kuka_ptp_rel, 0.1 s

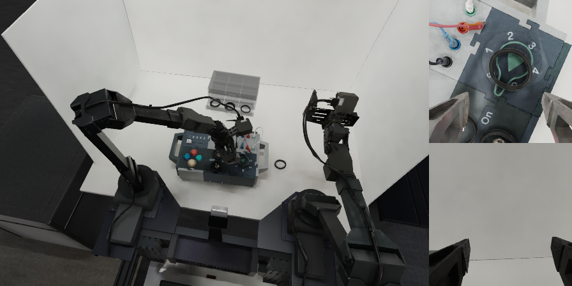R joints 1 -55 67 1 -12 1, 293 -285 373, 100 4 -3, 4 -100 -6, 67. L joints -60 -8 43 -6 29 10, 169 -13 164, 17 -39 -90, -91 -41 1, 61. Camera -340 -30 976, 55 9 -83, 16 -99 0

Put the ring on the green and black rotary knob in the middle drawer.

L: PTP_REL {A1 -0.26, A2 0.76, A3 -0.77, A4 0.25, A5 0.00, A6 -0.51}
L: GRIP(61.2)
